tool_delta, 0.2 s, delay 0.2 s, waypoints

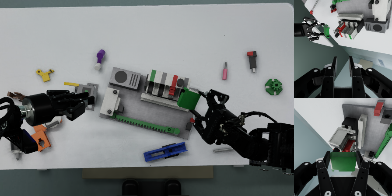R 155 1075 213, -45 67 59, -39 44 -81, 60. L -160 937 197, 76 57 32, -64 56 53, 27. Camera 1243, 0 98 21, 100 0 0

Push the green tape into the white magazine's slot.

R417512523494479462459 L497495532503498495501
